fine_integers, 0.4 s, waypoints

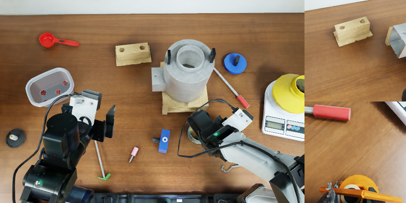R 251 -224 62, 48 -54 -69, -74 -67 1, 16. L 254 186 262, 84 -20 -50, -24 -97 -1, 85. Camera 30 33 898, 35 1 -94, 1 -100 -1
25142,-22410,6221,24041,-10576,10183,1563,25362,18615,26166,26116,-3289,15043,8475

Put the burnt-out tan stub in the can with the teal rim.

21974,-18035,7605,24060,-10840,9912,0,25366,18612,26177,26102,-3292,15062,8464
